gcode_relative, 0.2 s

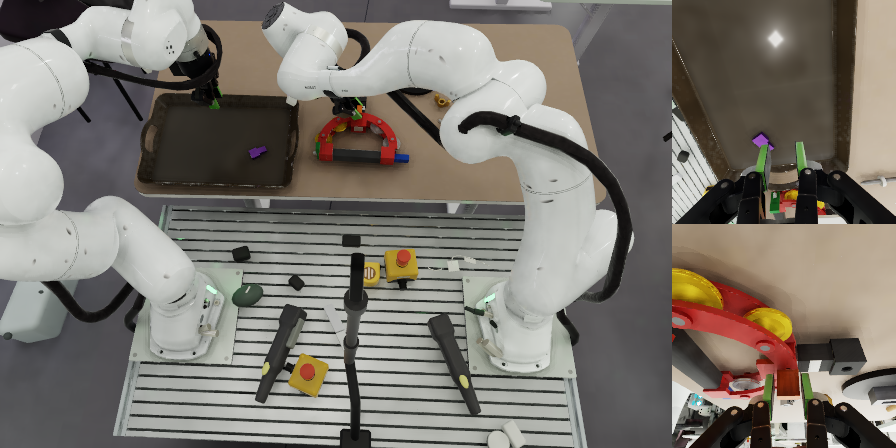R 462 -5 60, -3 -53 -85, 100 -4 -1, 30. L 415 337 151, 0 -9 -100, 100 -6 0, 29. Camera -313 9 1073, 41 2 -91, 4 -100 -1

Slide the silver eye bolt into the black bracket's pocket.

T1 G91 G1 X0.8 Y1.6 Z11.6 A0.1 B0.0 C-0.2 S29.3
T2 G91 G1 X0.0 Y0.0 Z0.0 A0.0 B0.0 C0.0 S29.3
